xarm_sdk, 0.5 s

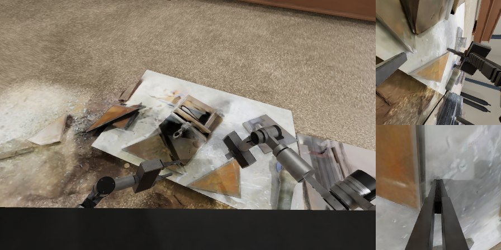R 566 -202 21, 23 14 -96, 80 53 27, 0. L 463 74 106, 45 -75 -48, 25 -41 88, 92. Base. Camera 148 -1 874, 59 1 -81, 1 -100 -1
right.set_servo_cartesian([566.4, -201.8, 21.1, 164.6, 0.6, 123.3])
right.set_gripper_position(0)
left.set_servo_cartesian([463.2, 74.0, 105.6, 118.7, 0.2, 31.3])
left.set_gripper_position(850)
base.move(0.0, 0.0, 0.0)

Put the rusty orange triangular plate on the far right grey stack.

right.set_servo_cartesian([565.7, -201.6, 14.1, 164.6, 0.6, 123.3])
left.set_servo_cartesian([463.2, 73.9, 105.7, 118.6, 0.1, 31.3])
base.move(-0.1, 0.0, 0.0)
